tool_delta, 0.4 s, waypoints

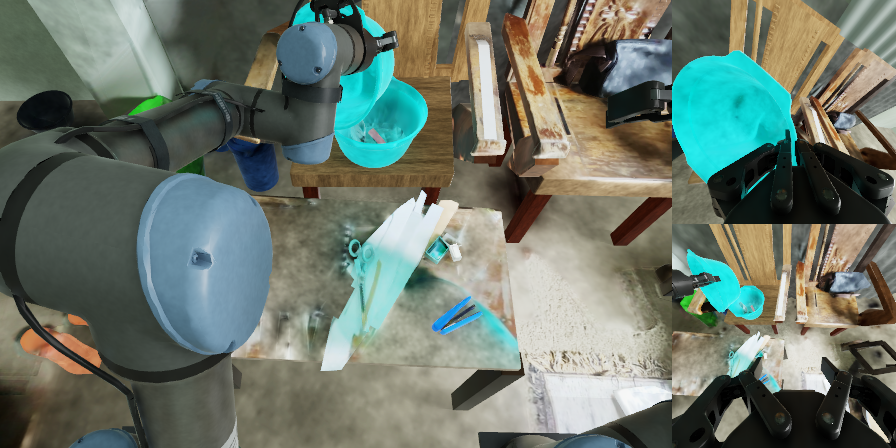R 356 404 371, -1 87 50, 100 1 -1, 87. L 59 564 715, 37 56 74, 90 -41 -14, 5. Camera 847, -3 86 50, 100 3 0

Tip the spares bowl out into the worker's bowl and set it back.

L421451415522465533495
